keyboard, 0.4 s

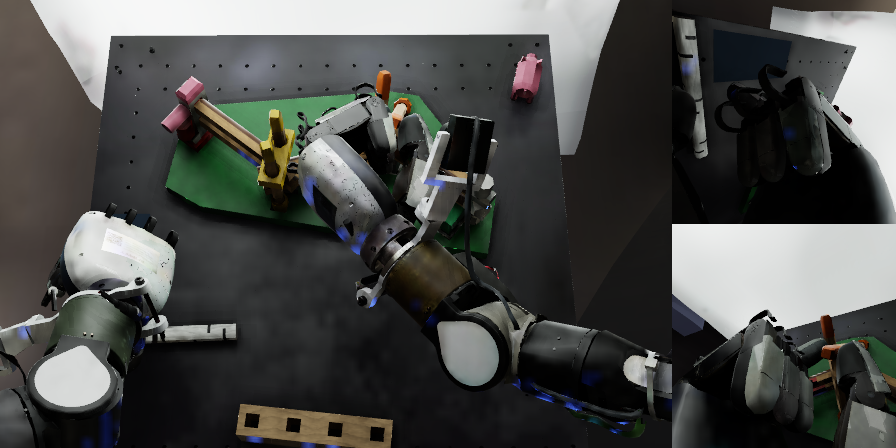R 33 712 389, 19 73 66, 90 14 -41, 9, tips 41 88 63, 42 53 68, 23 74 2, 36 73 -13, 47 71 -29. L -232 796 227, 0 100 -8, -3 8 100, 27, tips 35 -98 76, 32 -43 79, 25 -73 17, 41 -70 5, 56 -67 -8. Camera 854, -3 93 37, 100 3 0

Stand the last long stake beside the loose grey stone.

R> d2 f10 w6 x9 L> x3
